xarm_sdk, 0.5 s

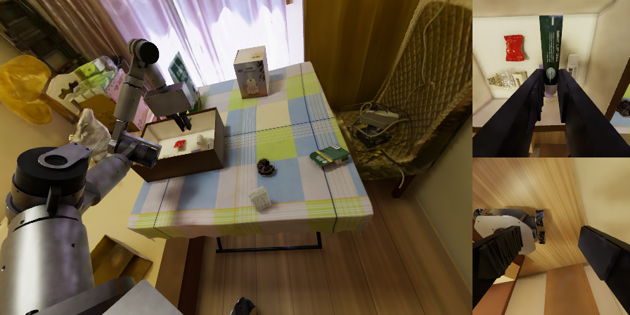R 439 -445 -1, -30 2 -95, 1 -100 -2, 72. L 629 619 139, 0 0 -100, 52 -85 0, 15. Base. Head 35 55. Camera 292 27 596, 44 51 -74, 50 -82 -27
right.set_servo_cartesian([439.2, -444.6, -1.3, -178.7, 17.5, 1.2])
right.set_gripper_position(849)
left.set_servo_cartesian([629.2, 618.5, 139.2, -179.9, -0.1, 31.4])
left.set_gripper_position(182)
base.move(0.0, 0.0, 0.0)
head.move(34.7, 54.5)

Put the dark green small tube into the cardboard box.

right.set_servo_cartesian([439.2, -444.6, -1.3, -178.7, 17.4, 1.2])
left.set_servo_cartesian([629.2, 662.0, 47.3, -179.5, 0.4, 32.5])
left.set_gripper_position(127)
head.move(34.6, 54.6)
